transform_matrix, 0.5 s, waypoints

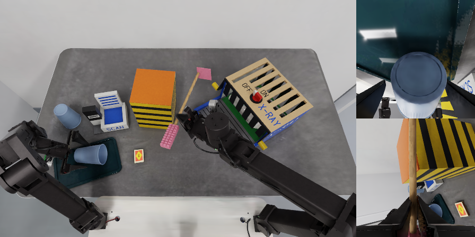R 310 13 259, 61 70 -37, -20 -32 -93, 9. L 237 384 44, 1 -66 -75, 100 2 -1, 88. Camera 2 8 893, 43 1 -90, 2 -100 0
right matrix: 0.771 -0.198 0.606 0.310 -0.635 -0.319 0.704 0.013 0.053 -0.927 -0.372 0.259; gripper: 0.009
left matrix: -0.024 1.000 0.007 0.237 0.748 0.023 -0.663 0.384 -0.663 -0.011 -0.749 0.044; gripper: 0.088

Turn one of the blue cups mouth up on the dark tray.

right matrix: 0.759 -0.188 0.623 0.315 -0.648 -0.308 0.697 0.012 0.061 -0.933 -0.356 0.261; gripper: 0.000
left matrix: 0.014 0.964 -0.265 0.239 0.977 -0.070 -0.201 0.368 -0.212 -0.256 -0.943 0.049; gripper: 0.089
